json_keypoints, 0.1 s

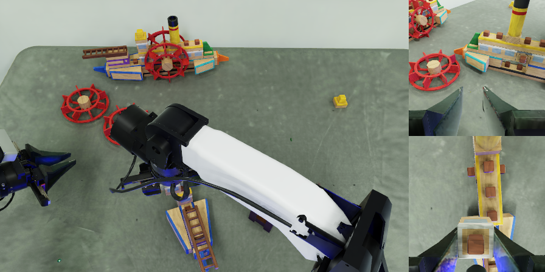R 293 55 150, 23 6 -97, 25 -97 0, 31. L 344 272 148, 59 -70 -40, -76 -65 0, 19. Camera 5 -8 708, 58 0 -81, 1 -100 0
{"right": {"points": [265.0, 47.6, 265.9, 286.7, 80.1, 149.6, 299.4, 30.6, 149.4]}, "left": {"points": [273.4, 356.4, 195.4, 329.4, 259.5, 147.9, 359.6, 285.0, 147.9]}}

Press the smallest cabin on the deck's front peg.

{"right": {"points": [275.5, 34.2, 273.9, 300.9, 53.4, 157.8, 307.1, 34.4, 157.7]}, "left": {"points": [273.4, 356.4, 195.6, 329.6, 259.6, 148.1, 359.5, 284.9, 148.0]}}
